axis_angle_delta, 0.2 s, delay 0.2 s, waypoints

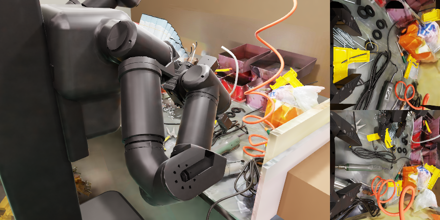R 273 -233 127, 58 7 -81, 14 -99 1, 108. L 440 -61 31, 39 -49 -78, -83 -55 -8, 108. Camera -332 -764 602, 54 70 -47, 79 -61 0

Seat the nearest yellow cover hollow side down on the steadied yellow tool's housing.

left position: 0.0 0.0 -0.8; rotation: 0.60 -0.74 0.31 0.1; gripper: 4.8
